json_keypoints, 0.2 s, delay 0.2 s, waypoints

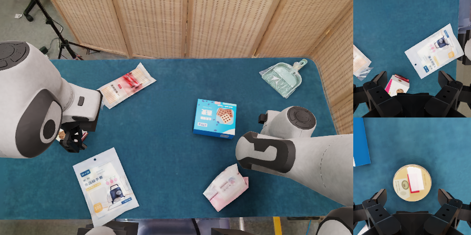R 369 -299 65, 0 0 -100, -15 -99 0, 85. L 329 259 307, -2 0 -100, -100 0 2, 85. Camera 140 -8 904, 38 3 -92, 7 -100 0
{"right": {"points": [369.7, -298.9, 184.8, 376.9, -247.2, 64.7, 361.6, -351.0, 65.0]}, "left": {"points": [330.9, 258.6, 427.1, 276.0, 258.8, 308.1, 381.0, 258.6, 306.0]}}

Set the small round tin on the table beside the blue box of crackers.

{"right": {"points": [373.3, -298.6, 180.4, 380.0, -247.0, 60.3, 366.3, -351.0, 60.6]}}
